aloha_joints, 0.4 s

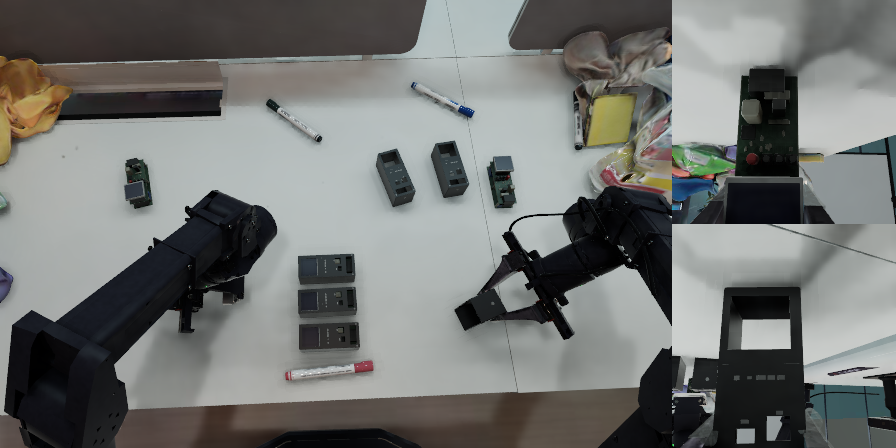R joints -12 116 83 -86 -40 44, 292 -255 76, -26 70 -66, -93 -36 -1, 39. L joints -27 123 94 -87 -44 50, 341 266 74, 0 75 -66, -100 -2 -2, 34. Camera 158 -3 756, 38 -2 -93, -3 -100 1
[-0.466, 2.148, 1.648, -1.519, -0.762, 0.874, 0.39, -0.208, 2.032, 1.444, -1.501, -0.691, 0.770, 0.45]

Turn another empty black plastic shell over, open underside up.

[-0.451, 2.115, 1.608, -1.480, -0.744, 0.929, 0.66, -0.193, 2.007, 1.416, -1.475, -0.677, 0.809, 0.72]
